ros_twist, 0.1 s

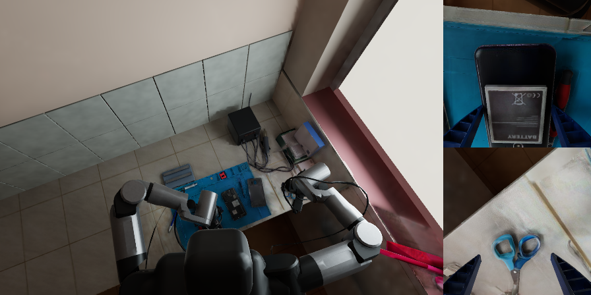R 338 -389 41, 0 0 -100, 31 95 0, 78. L 237 17 40, 0 0 -100, -43 90 0, 76. Camera 75 -42 1254, 39 -1 -92, -5 -100 -1

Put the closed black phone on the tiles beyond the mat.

right_twist: {linear: {x: 0.000, y: 0.000, z: 0.000}, angular: {x: 0.00, y: 0.00, z: 0.00}}
right_gripper: {position: 0.077}
left_twist: {linear: {x: -0.010, y: 0.110, z: 0.115}, angular: {x: 0.00, y: 0.00, z: 0.00}}
left_gripper: {position: 0.034}
